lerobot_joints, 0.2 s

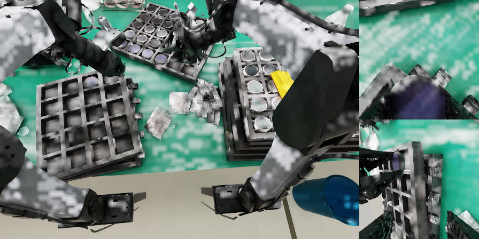R joints 13 114 99 -51 -49 24, 418 -6 184, 11 80 -59, 5 -60 -80, 49. L joints -2 105 87 -50 18 34, 425 167 127, 33 -32 -89, -64 -77 4, 47. Camera 51 -2 547, 38 -6 -92, -7 -100 3
{"right_j1.pos": 12.7, "right_j2.pos": 113.6, "right_j3.pos": 99.2, "right_j4.pos": -50.6, "right_j5.pos": -49.0, "right_j6.pos": 23.6, "right_grip.pos": 52, "left_j1.pos": -1.6, "left_j2.pos": 105.4, "left_j3.pos": 87.2, "left_j4.pos": -50.3, "left_j5.pos": 17.8, "left_j6.pos": 33.9, "left_grip.pos": 50}

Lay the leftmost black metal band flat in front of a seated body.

{"right_j1.pos": 14.5, "right_j2.pos": 109.2, "right_j3.pos": 91.9, "right_j4.pos": -43.3, "right_j5.pos": -36.7, "right_j6.pos": 29.3, "right_grip.pos": 53, "left_j1.pos": 0.9, "left_j2.pos": 101.8, "left_j3.pos": 82.6, "left_j4.pos": -46.4, "left_j5.pos": 11.6, "left_j6.pos": 29.7, "left_grip.pos": 47}
